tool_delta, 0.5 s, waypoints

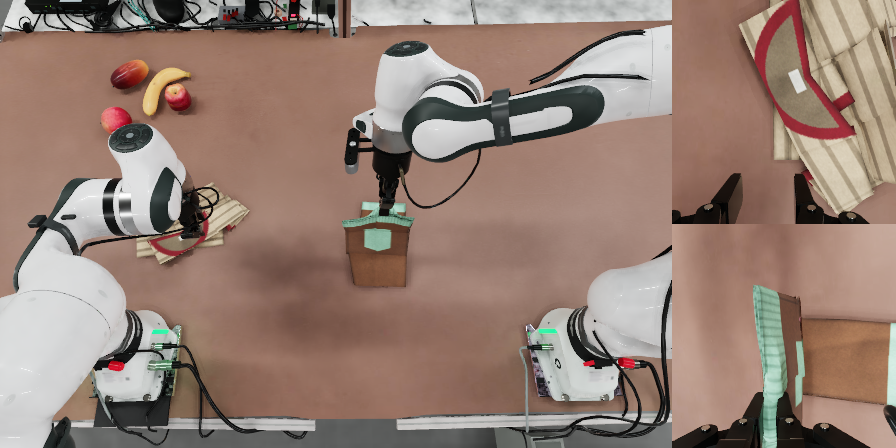R 91 822 349, -4 92 -39, 8 39 92, 12. L -349 900 343, -3 100 -5, -14 5 99, 39. Camera 1036, -2 93 36, 100 2 0

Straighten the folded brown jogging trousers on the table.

R498617560536498498488 L500500500500500500501
